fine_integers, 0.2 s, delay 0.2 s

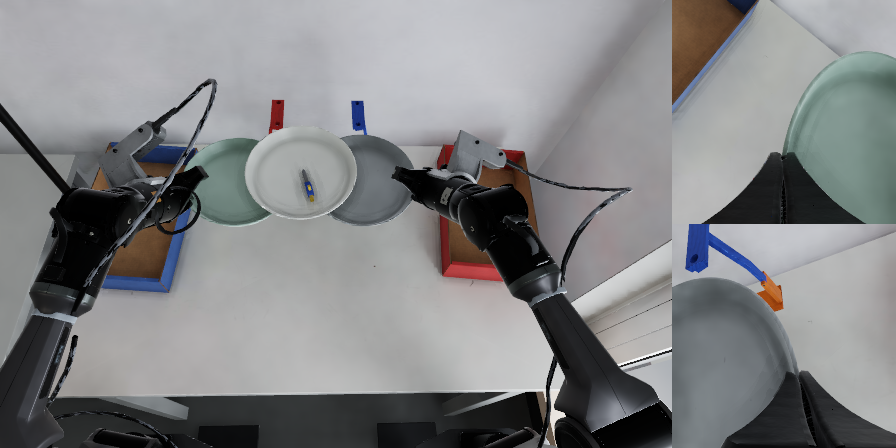R 399 -147 267, 66 28 -70, -9 -89 -44, 4. L 360 224 270, 61 -9 -78, 43 -80 43, 4. Camera -3 1 850, 48 -3 -87, 1 -100 3
39941,-14685,26668,-25583,3387,-9336,399,36010,22367,27035,25962,8254,8505,375

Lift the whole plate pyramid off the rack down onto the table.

40528,-14473,20475,-25637,3351,-9450,0,36353,22273,20179,26028,8341,8277,0
